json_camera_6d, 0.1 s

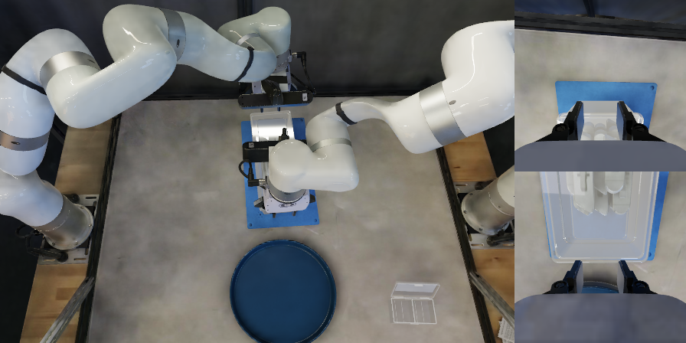R 63 92 936, 1 40 92, 100 -8 3, 40. L 35 -181 1068, 1 46 89, 100 -8 3, 39. Camera 978, -1 -43 -90
{"right": {"position": [0.063, 0.092, 0.936], "rotation": [-0.088, -0.914, 0.396, 0.996, -0.084, 0.027], "gripper": 0.040}, "left": {"position": [0.035, -0.181, 1.068], "rotation": [-0.087, -0.883, 0.462, 0.996, -0.081, 0.035], "gripper": 0.039}}

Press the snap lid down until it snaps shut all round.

{"right": {"position": [0.063, 0.088, 0.938], "rotation": [-0.090, -0.913, 0.397, 0.996, -0.086, 0.028], "gripper": 0.050}, "left": {"position": [0.035, -0.177, 1.065], "rotation": [-0.088, -0.883, 0.462, 0.996, -0.081, 0.035], "gripper": 0.050}}
